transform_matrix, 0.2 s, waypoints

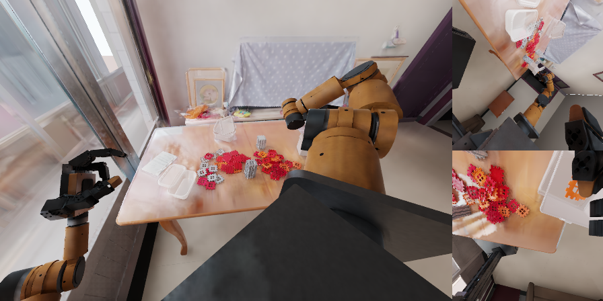R 294 -936 188, -22 18 -96, 89 43 -12, 24, tips -97 -81 142, -84 -100 147, -63 -118 141, -38 -91 42, -19 -109 35. L 523 41 328, -39 -92 2, 92 -39 10, 69, tips -93 70 152, -117 143 154, -92 160 151, -37 91 42, -18 109 35. Base. Head -38 42. Camera 80 -39 679, 59 -46 -66, -61 -79 0
right matrix: -0.394 0.893 -0.218 0.294 0.882 0.433 0.183 -0.936 0.258 -0.120 -0.959 0.188; gripper: 0.024; thumb: -0.097 -0.081 0.142; index: -0.084 -0.100 0.147; middle: -0.063 -0.118 0.141; ring: -0.038 -0.091 0.042; little: -0.019 -0.109 0.035
left matrix: 0.080 0.918 -0.389 0.523 -0.058 -0.385 -0.921 0.041 -0.995 0.096 0.022 0.328; gripper: 0.069; thumb: -0.093 0.070 0.152; index: -0.117 0.143 0.154; middle: -0.092 0.160 0.151; ring: -0.037 0.091 0.042; little: -0.018 0.109 0.035
base: 0.000 0.000 0.000
head: -0.661 0.733

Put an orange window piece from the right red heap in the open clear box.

right matrix: -0.394 0.893 -0.218 0.294 0.882 0.433 0.183 -0.936 0.258 -0.120 -0.959 0.200; gripper: 0.022; index: -0.085 -0.100 0.147
left matrix: 0.080 0.917 -0.390 0.523 -0.060 -0.386 -0.921 0.041 -0.995 0.096 0.024 0.328; gripper: 0.068; index: -0.118 0.143 0.154
head: -0.658 0.733
